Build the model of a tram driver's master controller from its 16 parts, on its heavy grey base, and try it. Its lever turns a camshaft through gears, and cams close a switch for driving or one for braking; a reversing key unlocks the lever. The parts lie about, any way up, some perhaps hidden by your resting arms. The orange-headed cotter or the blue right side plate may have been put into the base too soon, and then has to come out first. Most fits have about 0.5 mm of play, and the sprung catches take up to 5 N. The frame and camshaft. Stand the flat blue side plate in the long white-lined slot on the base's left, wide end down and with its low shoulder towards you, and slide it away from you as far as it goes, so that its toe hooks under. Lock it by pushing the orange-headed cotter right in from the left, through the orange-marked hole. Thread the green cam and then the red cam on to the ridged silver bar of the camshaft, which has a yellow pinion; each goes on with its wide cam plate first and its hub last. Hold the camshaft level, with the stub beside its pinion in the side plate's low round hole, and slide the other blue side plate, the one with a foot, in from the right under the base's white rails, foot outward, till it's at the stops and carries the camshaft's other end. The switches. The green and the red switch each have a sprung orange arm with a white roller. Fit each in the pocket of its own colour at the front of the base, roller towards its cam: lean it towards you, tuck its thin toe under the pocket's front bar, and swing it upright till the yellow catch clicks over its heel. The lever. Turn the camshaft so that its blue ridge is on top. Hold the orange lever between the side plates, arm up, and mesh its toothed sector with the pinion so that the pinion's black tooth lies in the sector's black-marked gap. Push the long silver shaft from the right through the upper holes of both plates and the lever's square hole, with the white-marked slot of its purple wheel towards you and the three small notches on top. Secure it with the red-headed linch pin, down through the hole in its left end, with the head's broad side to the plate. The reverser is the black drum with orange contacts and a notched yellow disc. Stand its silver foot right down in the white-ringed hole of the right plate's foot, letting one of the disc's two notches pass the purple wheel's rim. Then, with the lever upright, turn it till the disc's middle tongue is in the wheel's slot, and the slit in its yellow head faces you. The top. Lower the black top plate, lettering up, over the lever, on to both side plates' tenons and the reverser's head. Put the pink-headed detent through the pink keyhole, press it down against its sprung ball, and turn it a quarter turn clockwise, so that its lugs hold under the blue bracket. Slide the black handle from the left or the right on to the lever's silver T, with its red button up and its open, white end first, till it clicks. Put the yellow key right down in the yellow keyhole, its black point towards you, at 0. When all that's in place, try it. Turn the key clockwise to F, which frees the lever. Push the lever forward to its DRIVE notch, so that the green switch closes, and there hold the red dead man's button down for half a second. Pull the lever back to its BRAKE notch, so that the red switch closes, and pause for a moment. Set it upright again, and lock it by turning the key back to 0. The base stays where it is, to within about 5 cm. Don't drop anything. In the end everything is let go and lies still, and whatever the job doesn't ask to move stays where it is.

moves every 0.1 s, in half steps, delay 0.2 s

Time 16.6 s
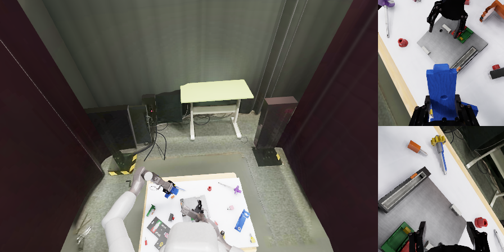C545 R498826368480565574554445563071e569771265 L460802385562578492455527415042e396728315

L537488475465460454490
L536500468465460454490
L540502469466460453490
L532516466469466460490
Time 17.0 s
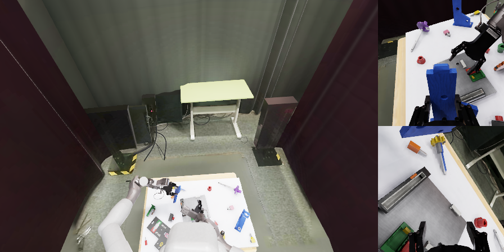C545 R498826368480565574554445563071e569771265 L468797382586551499491514401042e392733308

L529526464473470467490
L518538469485482478490
L508548471493494491490
L498552484
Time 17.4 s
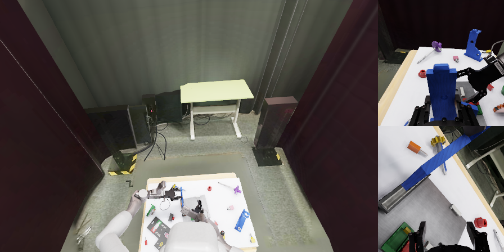C545 R498826368480565574554445563071e569771265 L474800376595528513515494401042e390742299

L492554488
L492536492
L497512497
hold
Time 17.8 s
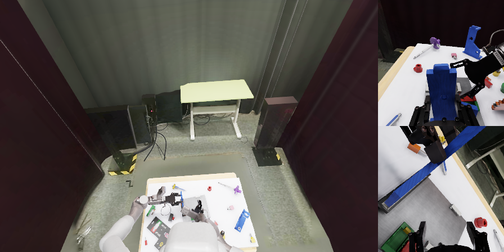C545 R498826368480565574554445563071e569771265 L474810373596526514517491402042e393747297

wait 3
L501504503
L501510503
L502512501499500502490
L500514500
